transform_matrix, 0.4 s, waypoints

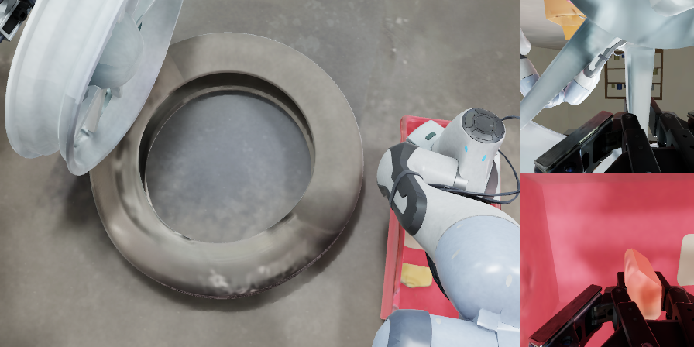R 609 -352 59, -2 -2 -100, -100 -8 2, 32. L 631 257 483, -18 -96 -19, 98 -19 0, 17. Camera 200 -78 1163, 32 7 -94, 22 -98 0
right matrix: 0.083 -0.996 -0.017 0.609 -0.996 -0.083 -0.016 -0.352 0.014 0.018 -1.000 0.059; gripper: 0.032
left matrix: 0.039 0.982 -0.184 0.631 0.185 -0.189 -0.964 0.257 -0.982 0.004 -0.189 0.483; gripper: 0.017

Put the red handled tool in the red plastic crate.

right matrix: 0.073 -0.997 -0.003 0.616 -0.997 -0.073 -0.001 -0.354 0.001 0.003 -1.000 0.053; gripper: 0.000
left matrix: 0.040 0.981 -0.190 0.631 0.186 -0.194 -0.963 0.257 -0.982 0.003 -0.191 0.483; gripper: 0.000
